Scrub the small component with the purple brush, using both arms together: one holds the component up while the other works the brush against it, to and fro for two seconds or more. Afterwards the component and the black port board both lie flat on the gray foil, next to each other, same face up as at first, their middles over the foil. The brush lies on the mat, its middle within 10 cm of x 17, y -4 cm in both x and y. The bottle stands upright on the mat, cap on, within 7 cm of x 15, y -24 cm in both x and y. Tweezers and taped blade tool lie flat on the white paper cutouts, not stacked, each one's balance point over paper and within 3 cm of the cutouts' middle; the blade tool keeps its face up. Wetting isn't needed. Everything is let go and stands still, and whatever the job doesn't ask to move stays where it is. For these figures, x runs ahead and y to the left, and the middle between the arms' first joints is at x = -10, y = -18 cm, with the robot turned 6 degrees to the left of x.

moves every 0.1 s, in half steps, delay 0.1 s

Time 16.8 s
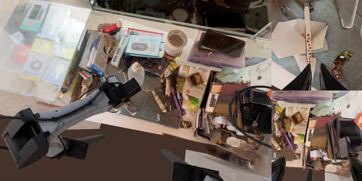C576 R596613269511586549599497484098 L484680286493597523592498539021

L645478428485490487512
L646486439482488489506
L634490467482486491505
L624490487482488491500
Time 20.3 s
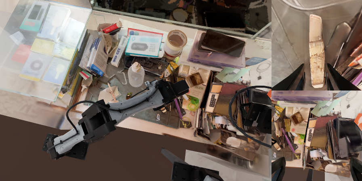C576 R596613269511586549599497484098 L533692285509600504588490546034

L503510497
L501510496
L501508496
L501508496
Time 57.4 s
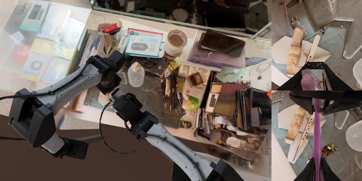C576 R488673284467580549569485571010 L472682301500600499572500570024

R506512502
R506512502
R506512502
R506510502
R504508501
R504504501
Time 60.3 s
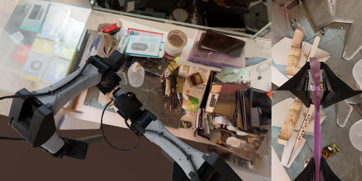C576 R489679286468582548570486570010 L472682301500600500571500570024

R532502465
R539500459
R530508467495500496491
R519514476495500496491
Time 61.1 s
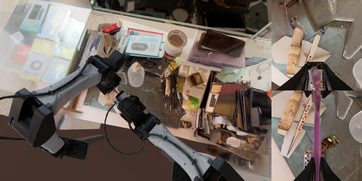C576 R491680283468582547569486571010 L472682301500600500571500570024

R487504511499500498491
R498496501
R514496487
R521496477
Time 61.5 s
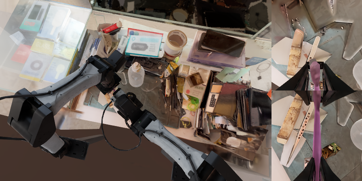C576 R489680285468582547569486571010 L472682301500600500571500570024

R529498469
R538498461
R530506467
R521512477497500497491
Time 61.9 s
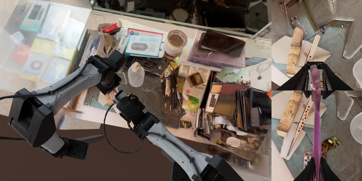C576 R493681282469583547569486571010 L472682301501600499571500570024

R502510494
R493510502
R484510512
R478510519
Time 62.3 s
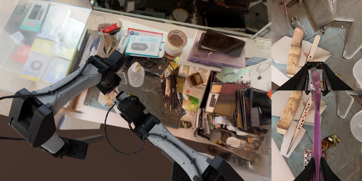C576 R491681283469582547569486571010 L472682301501600499571500570024

R487502511498500499491
R498492501500500500491
R512494487
R522494479
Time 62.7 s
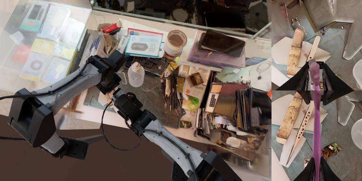C576 R489681285468582547569486571010 L472682301500600500571500570024

R532480467501500502491
R540466459503500503491
R539466459
R533472464503500503491
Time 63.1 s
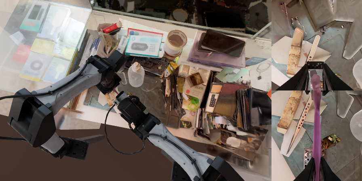C576 R494679281468582547569486571010 L472682301501600499571500570024

R524486473
R516494482
R508492488
R505490489
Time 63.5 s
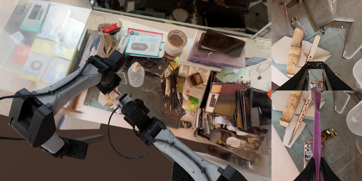C576 R496678279468582548569486571010 L472682301501600499571500570024

R505492489
R507490490
R506490493
R503492497
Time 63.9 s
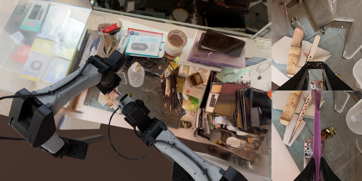C576 R497677278467582548570486571010 L472682301501600499571500570024

hold
R501504496
R501504498
hold
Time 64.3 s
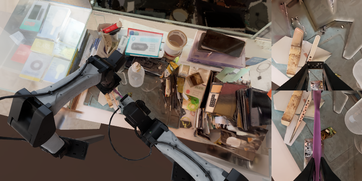C576 R497677278467581548570486571010 L472682301501600499571500570024

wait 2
R512500487
R523500475
R534502483498496499491
R535498501498490499491
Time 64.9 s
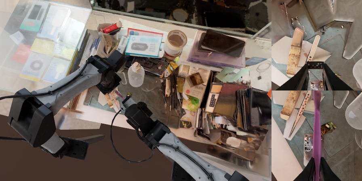C576 R501677275468582547569486571010 L472682301501600499571500570024

R543506539497478497491
R558518566493466494491
R558526581492454492491
R545532585491442489491
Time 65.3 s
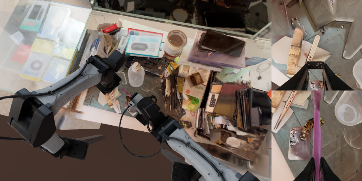C576 R511678284467584543564487576010 L472682301501600499571500570024

R519536567490442491491
R505538547491446493491
R496542515493460496491
R492546500494472498491
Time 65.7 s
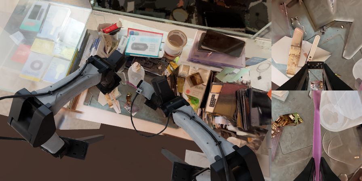C576 R515683296462586533546487588010 L472682301501600499571500570024

R493542494494482500491
R494540498496488501491
R494536500496492501491
R496534501498494501491
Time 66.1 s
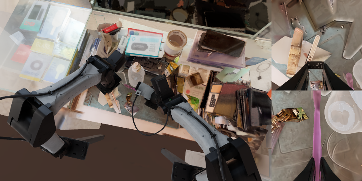C576 R514686295461587530541487590010 L472682301501600499571500570024

R496528499
R497524497
R497522497495496503491
R497522497495496503491
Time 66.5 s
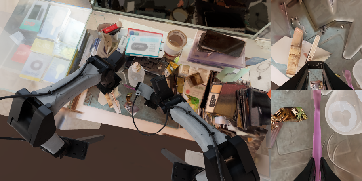C576 R514687295461587530540487591010 L472682301501600499571500570024

R499522496495496503491
R499524496496498501491
R501520496
R501512498
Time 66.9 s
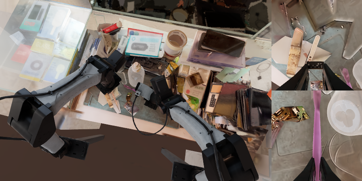C576 R514689295460587529539488591010 L472682301501600499571500570024

hold
hold
hold
hold
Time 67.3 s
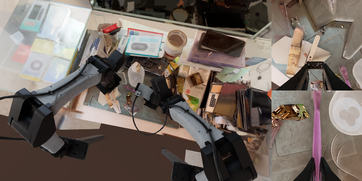C576 R514690295460587528539489591010 L472682301501600499571500570024

hold
R502500501498500499514
R502500501498500499513
R500500500498500499510
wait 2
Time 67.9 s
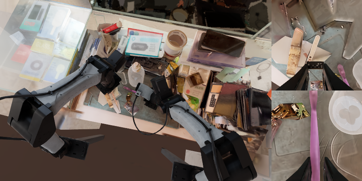C576 R514690295460587528539489591021 L472682301501600499571500570024

hold
R500476500
R502454501
R507432498
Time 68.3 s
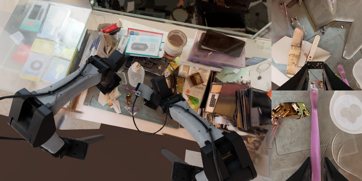C576 R514689294461588526539490591021 L472682301501600499571500570024

R512412495
R526390489504502507511
R538382484504502509511
R536380489501504511522
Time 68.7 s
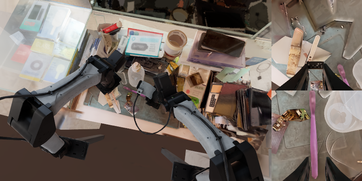C576 R518677294459587527541491591031 L472682301501600499571500570024

R528382497497504510516
R505380518497502512523 L521498483503500503500
R493380531494504513516 L541498466507500506500
R479378540492504512512 L574498436512498510500
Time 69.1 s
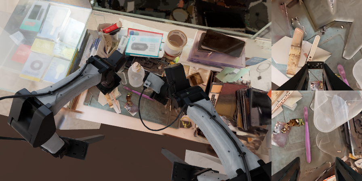C576 R520661298456585529543492590057 L473682300500600500572500570024

R484430520490502507500 L561498446509496507500
R493482496485502502500 L533498472507492504500
R503518474482502499500 L502498501503488503500
R503518480486502498500 L490498514503488503500
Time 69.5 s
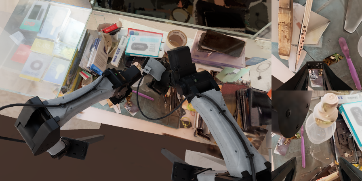C576 R517647304452582530544493590065 L483682291497600504575500566024

R501508488494502500500 L493498509502490501500
R500502494 L496498505500494500500
R499502496 L496498505
R501502496
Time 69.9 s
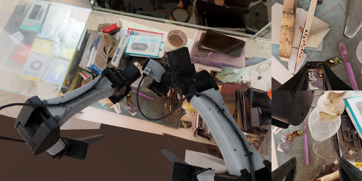C576 R517649303452584527544496590065 L482682292496600504572500570024

R501502496
hold
R500496500
R500494500
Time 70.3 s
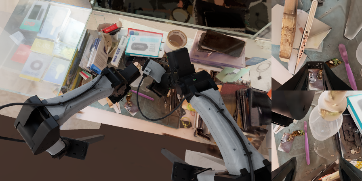C576 R518650302453584526544497590065 L482682293496600504571500570024

R500494500
R500494500
R499492502
R499492502
R499492502
R499492502
R499492502
R499492502
R499494502
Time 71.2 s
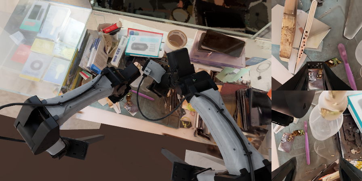C576 R518650302453584526544497590065 L482682293496600504571500570024

R499496502
hold
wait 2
R497484512499498504500
R492468523498494508500
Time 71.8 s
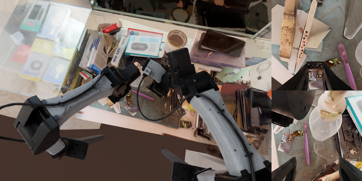C576 R517649302452584527544497590065 L482682293496600504571500570024

R488452536499490510500 L512504479501500502500
R488458542495488511500 L522506458505500505500
R492488529487486509500 L539510440507498506500
R494508515481486507500 L551512429508498508500
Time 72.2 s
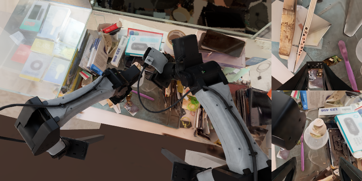C576 R515635310444577531542494591065 L486682289495600506573499569024

R496522501482488503500 L562516434509494511500
R497528495484492500500 L572518443511490513500
R498530491486494498500 L565526460511488513500
R499530496488496499500 L546534469509488513500
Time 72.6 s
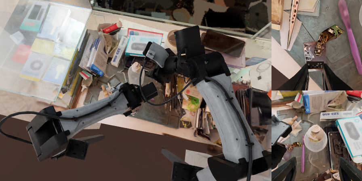C576 R515634310442577526538498592065 L499683279494599510574497568024

R500530500490498497500 L511542482505490512500
R499530502490498497500 L495546495503492511500
R499526502492498498500 L492544500504494509500
R501516502 L492546500502496507500
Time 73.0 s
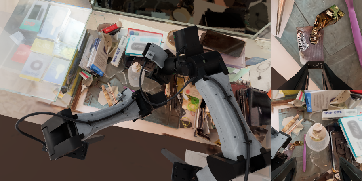C576 R515638310442578522537501593065 L502686276491599512572499570024

R502504501 L490544497502496507500
L490540497502498507500
L490534497502498507500
L490530497502498507500
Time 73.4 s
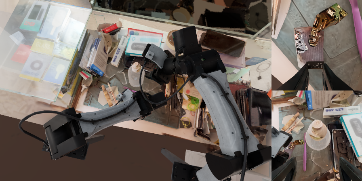C576 R515638310442579521537502593065 L502689277491599512571498570024

L489526495500498506500
L489526495500498506500
L489526495500500508500
L489526495500500508500
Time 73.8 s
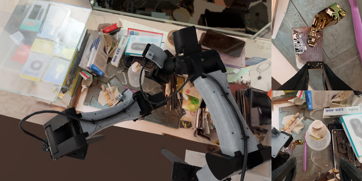C576 R515638310442579521537502593065 L502689277491599512571498570024

L489522495500500506500
L492514498
hold
L503498503
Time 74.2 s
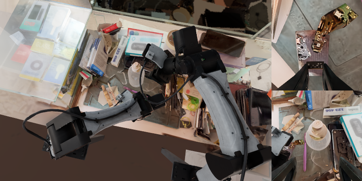C576 R515638310442579521537502593065 L500692276488599512571500571024

hold
hold
hold
L502498501500500500514
L502498501500500500511
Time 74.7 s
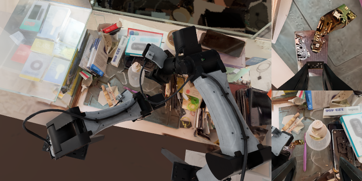C576 R515638310442579521537502593065 L500692276488598512571500571028

L502498501500500500506
hold
hold
hold
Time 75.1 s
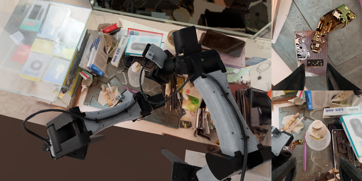C576 R515638310442579521537502593065 L501692277488598512571500571035

hold
L498480499
L499460498
L494444498
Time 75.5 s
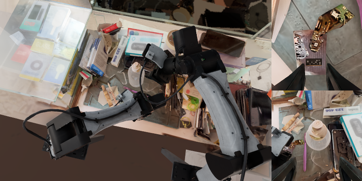C576 R515638310442579521537502593065 L501691277488599512571500571035

L490432497500502500500
L465428492501508502500
L444422491502516501500
R488502505 L412412494504530501513
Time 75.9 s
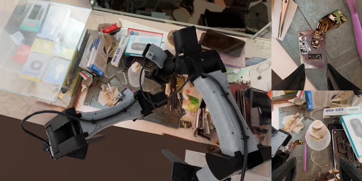C576 R515638310442579521537502593065 L500685277487598512571501570035

R479504509 L384412499505544504513
R462514516 L373414514507558506518
R448530521 L379414524509572507511
R440552523494502498495 L391418532511582505508
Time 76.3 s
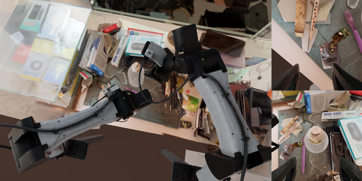C576 R511636312440577523536500593065 L482670278490598518585499553058

R443564526493504496495 L398424532512590508500
R456562525495504495494 L405440529512590508500
R466554526497506495500 L414454526512588508500
R476544520499506496500 L431470518510578507500
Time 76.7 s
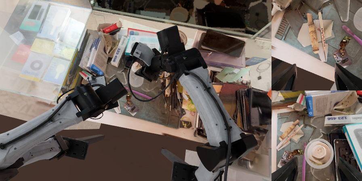C576 R503644315440577521535502594058 L466660283497597525598499518060

R481536515499506496500 L451476513510572503500
R489532511499504496500 L480486505506554500500
R492534506497504495500 L498492501505536495500
R496536505495504495500 L510496501504522493500
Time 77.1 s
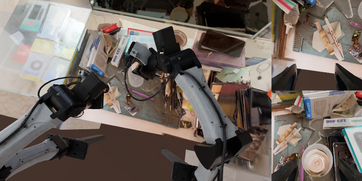C576 R502644316440576523536500593058 L458657284499596527600503493060

R498536501494504492500 L510498501504514493500
R498538499492502492500 L510494503505510491500
R498538499492502492500 L508494502505506491500
R498534499493502494500 L508494502505504491500
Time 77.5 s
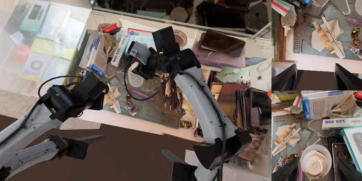C576 R501646317441577523537501593058 L459658284501596528599502488060

R501518498495502496500 L506496502504502495500
R501504496 L504498501
R503502497
R501502496
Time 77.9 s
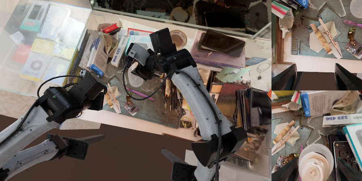C576 R501648317442578522537502593058 L460657284504596529599500486060

hold
hold
R501500498500500500467
R501500498500500500467
R501500498500500500483
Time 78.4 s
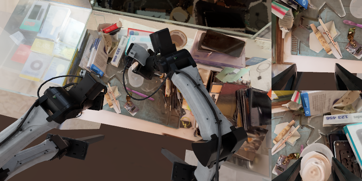C576 R501648317442579522538502593037 L460657284504596529599500486060

R501498498500500500489
R501498498500500500489
R501498498500500500489
R501494498
R501488498
R501472498
R501456498
R500436500
